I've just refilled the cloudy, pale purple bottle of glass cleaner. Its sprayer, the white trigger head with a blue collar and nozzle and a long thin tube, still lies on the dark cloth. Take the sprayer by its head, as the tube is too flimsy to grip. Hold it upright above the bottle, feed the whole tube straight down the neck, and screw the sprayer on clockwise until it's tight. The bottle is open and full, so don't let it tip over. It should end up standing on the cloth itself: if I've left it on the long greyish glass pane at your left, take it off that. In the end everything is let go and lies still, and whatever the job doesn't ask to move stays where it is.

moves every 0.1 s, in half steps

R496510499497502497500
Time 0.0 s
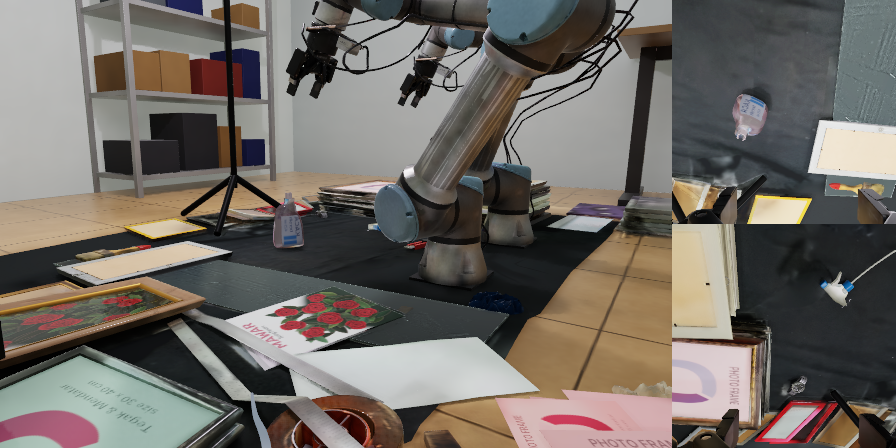C511 R561483666461588527442498419088 L480483546460588525445499416088

R493520496496506493500
R480550488488512484500
R469578482482520476500
R455616474471530467500
R445646466463536458500
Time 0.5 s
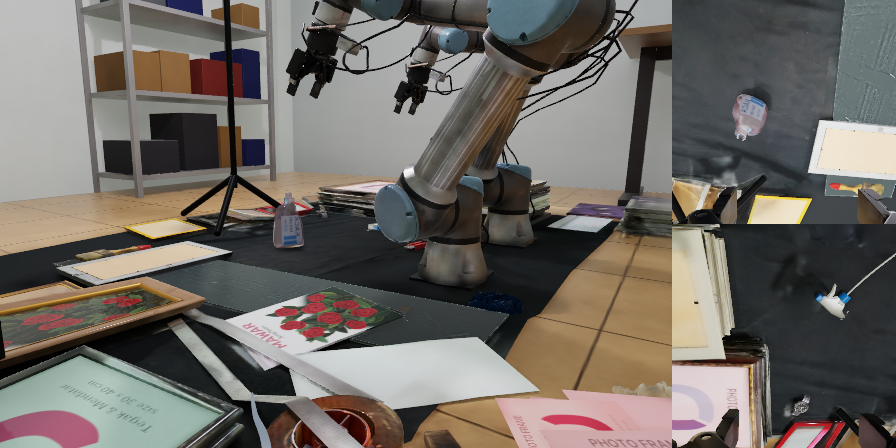C511 R558492664471593522435498424088 L480483546460588525445499416088

R440670461456542454500
R437684458451546450500
R439694456446548449500
R442698454440550449500
R444698454437550452500
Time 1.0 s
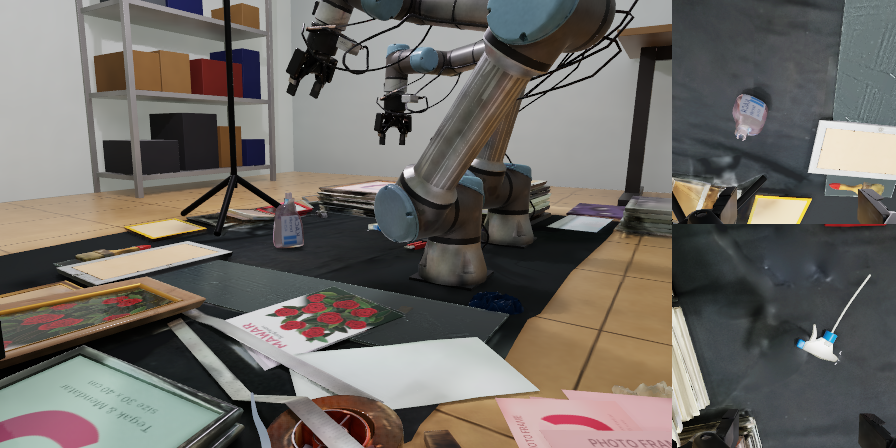C511 R549519658497600499419497442088 L480483546460588525445499416088

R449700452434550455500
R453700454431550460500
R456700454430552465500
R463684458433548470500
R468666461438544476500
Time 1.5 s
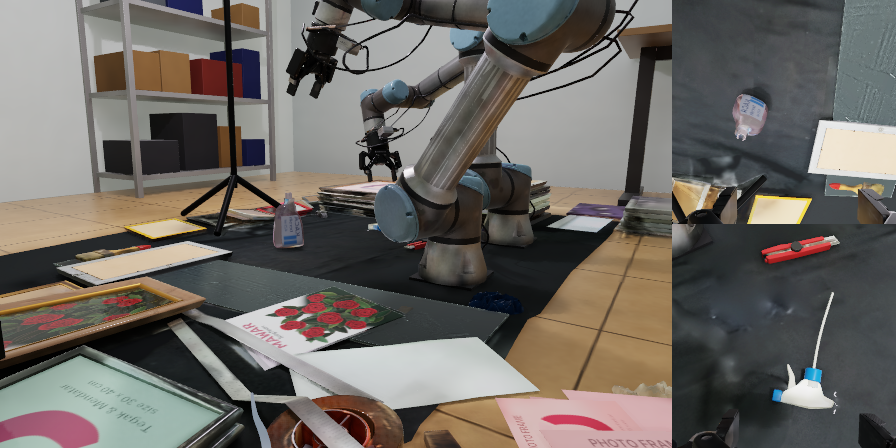C511 R542546652512593466407499463088 L480483546460588525445499416088

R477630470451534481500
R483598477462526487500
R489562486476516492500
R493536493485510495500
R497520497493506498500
